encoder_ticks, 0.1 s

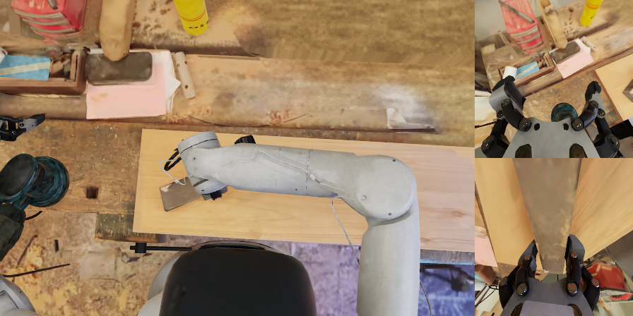R joints -169 86 162 -89 173 28 -71, 332 58 92, 0 0 -100, -91 -42 0, 53. L joints 77 -49 -123 -106 23 -31 -81, 456 447 277, 75 -31 -59, -40 -92 -2, 120. Camera 199 -11 1194, 17 1 -99, 4 -100 0
120,3027,3891,1036,4013,2364,1243,53,2922,1489,647,843,2310,1699,1127,120

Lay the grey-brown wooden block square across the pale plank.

129,3017,3935,1023,4043,2370,1188,13,2922,1489,647,843,2310,1699,1127,120
